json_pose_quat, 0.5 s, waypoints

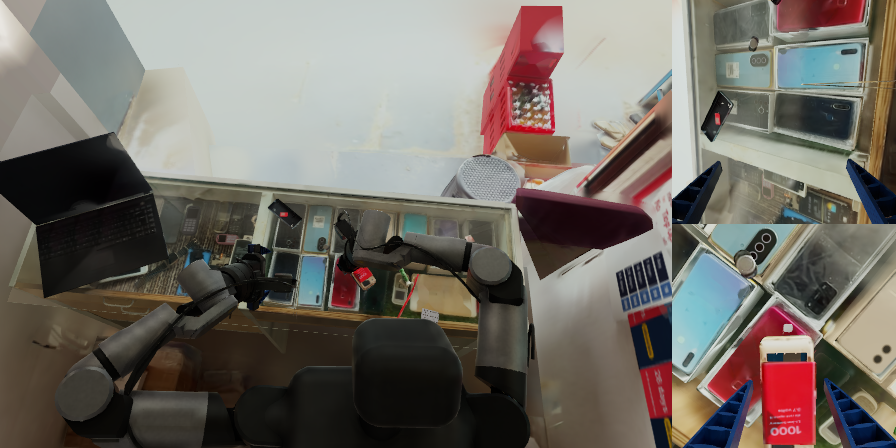R 418 26 38, 16 12 -98, 58 -81 0, 59. L 356 267 138, 46 -26 -85, -87 2 -49, 101. Camera 0 56 1172, 43 3 -90, 2 -100 -2
{"right": {"position": [0.418, 0.026, 0.038], "rotation": [0.032, -0.947, -0.305, -0.096], "gripper": 0.059}, "left": {"position": [0.356, 0.267, 0.138], "rotation": [0.086, -0.647, 0.710, -0.264], "gripper": 0.101}}

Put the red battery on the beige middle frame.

{"right": {"position": [0.414, 0.024, 0.104], "rotation": [0.030, -0.948, -0.301, -0.100], "gripper": 0.090}, "left": {"rotation": [0.087, -0.648, 0.709, -0.264]}}
